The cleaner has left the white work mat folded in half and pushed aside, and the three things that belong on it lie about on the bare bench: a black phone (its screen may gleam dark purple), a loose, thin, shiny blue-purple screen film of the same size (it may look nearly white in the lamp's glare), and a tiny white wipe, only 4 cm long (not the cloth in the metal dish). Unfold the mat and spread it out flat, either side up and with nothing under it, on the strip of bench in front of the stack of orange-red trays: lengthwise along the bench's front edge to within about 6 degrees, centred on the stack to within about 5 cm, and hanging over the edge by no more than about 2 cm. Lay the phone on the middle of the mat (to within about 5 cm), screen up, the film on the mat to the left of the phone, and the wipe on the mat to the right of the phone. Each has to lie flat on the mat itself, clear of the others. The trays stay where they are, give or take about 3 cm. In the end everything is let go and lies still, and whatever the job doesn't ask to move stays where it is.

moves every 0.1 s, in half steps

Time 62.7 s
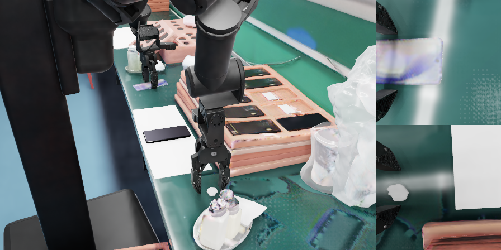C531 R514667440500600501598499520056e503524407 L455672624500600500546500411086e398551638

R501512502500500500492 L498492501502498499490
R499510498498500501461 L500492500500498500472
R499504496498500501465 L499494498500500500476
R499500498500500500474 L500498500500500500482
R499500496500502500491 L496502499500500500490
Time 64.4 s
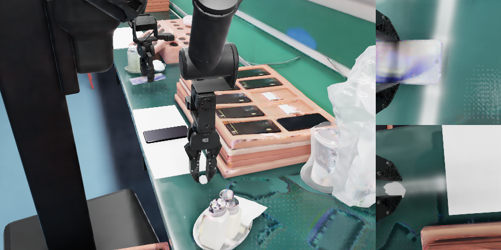C531 R507658443500600499599500516025e503517409 L454658610500600502541501409069e395548637

R440480578502514499490 L517488345498520499490
R441490595502516501490e487610464 L522502341496512501490
R444502613504518501490e537600520 L531510343496508501490
R446508620504522501490e584566586 L534512346496508501490e593590475
R446516627501524502490e605552629 L534514346496508501490e596598457
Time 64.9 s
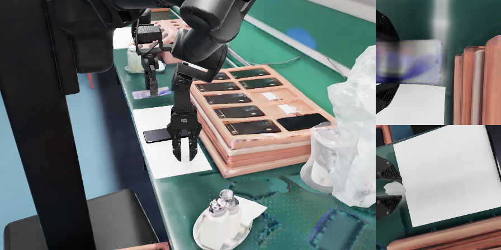C531 R495656465502600500600498498024e509532413 L462659573500600501532501405069e414562634

R442522628501522504490e593556639 L537514345496506499490
R453526602501516504490 L536516360498506499490
R465526577499514502490 L533516373498506501490
R478530552498508501490 L521526410
R485534534 L514532442
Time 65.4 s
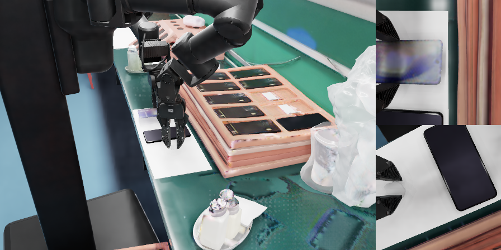C531 R487662487501600500599499485024e523542438 L470664544500600500529500404069e434580620

R491534511 L504540478e529508479
R495532504 L500538492e522498489
R498520499500502500526 L499522504502502499519
R497508497500502500526 L501506502502502499518
R499502498500500500522 L502500499500500500515
